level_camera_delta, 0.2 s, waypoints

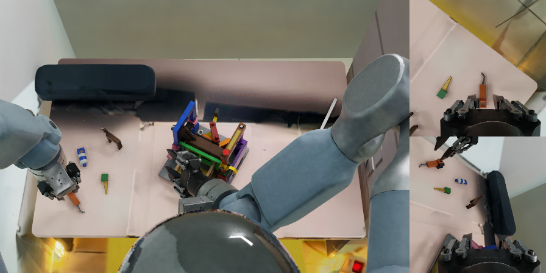R -80 1073 459, -50 57 65, 9 -71 69, 41. L -316 1156 406, -1 100 1, -81 0 -58, 31. Camera 1215, 0 90 43, 100 0 0

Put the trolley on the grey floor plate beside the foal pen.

R502502501509484495499 L502501499500500500499
